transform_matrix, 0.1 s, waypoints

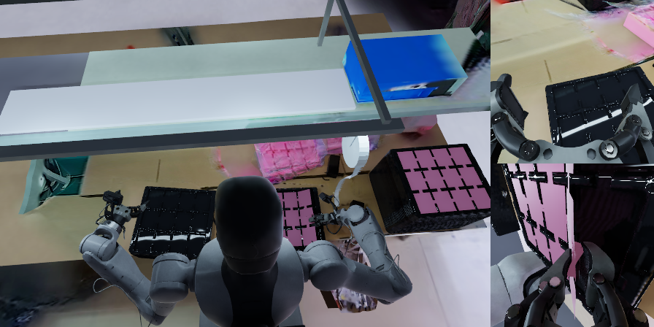R 258 -332 61, 18 73 -66, -3 -67 -74, 8. L 353 446 329, 89 -36 -28, -38 -93 -1, 121. Camera -102 4 1408, 47 -2 -88, -8 -100 -2
right matrix: 0.984 -0.034 0.177 0.258 -0.155 -0.668 0.728 -0.332 0.094 -0.743 -0.663 0.061; gripper: 0.008
left matrix: 0.253 -0.376 0.891 0.353 -0.109 -0.926 -0.360 0.446 0.961 -0.006 -0.276 0.329; gripper: 0.121

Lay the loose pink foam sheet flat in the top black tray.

right matrix: 0.984 -0.036 0.174 0.257 -0.153 -0.665 0.730 -0.333 0.090 -0.746 -0.660 0.059; gripper: 0.000
